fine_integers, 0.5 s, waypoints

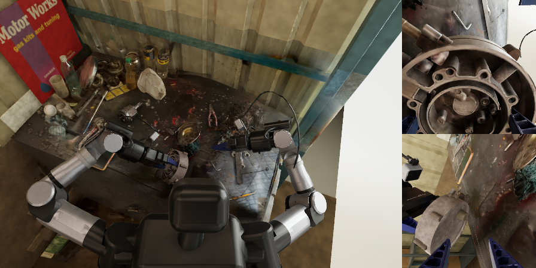R 408 -96 174, 13 93 -35, 34 -37 -86, 43. L 332 86 146, 0 -78 -63, -24 -61 75, 89. Camera -133 -19 1097, 55 -2 -83, 0 -100 2
40789,-9611,17432,-19238,-2544,-3567,4259,33203,8621,14629,22406,-2737,1256,8944

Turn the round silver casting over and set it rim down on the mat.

39808,-3770,18678,-16439,-4533,-4808,4187,35118,8131,18182,18862,-1643,1074,4817
